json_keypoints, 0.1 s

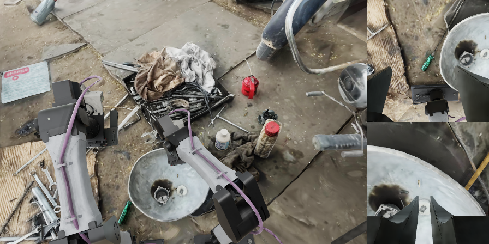R 281 -30 65, 35 0 -93, 5 -100 2, 15. L 282 201 253, 46 -2 -89, -3 -100 1, 87. Camera -87 -28 852, 57 -4 -82, -10 -99 -2
{"right": {"points": [238.8, -29.4, 177.0, 280.5, -12.2, 64.4, 282.2, -47.0, 65.1]}, "left": {"points": [226.6, 203.6, 359.5, 280.8, 147.9, 253.6, 283.7, 254.9, 252.9]}}

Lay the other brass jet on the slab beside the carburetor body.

{"right": {"points": [231.3, -25.9, 154.2, 269.0, -5.8, 40.8, 272.1, -40.0, 40.9]}, "left": {"points": [226.5, 203.6, 359.7, 280.9, 148.0, 253.9, 283.8, 255.0, 253.2]}}
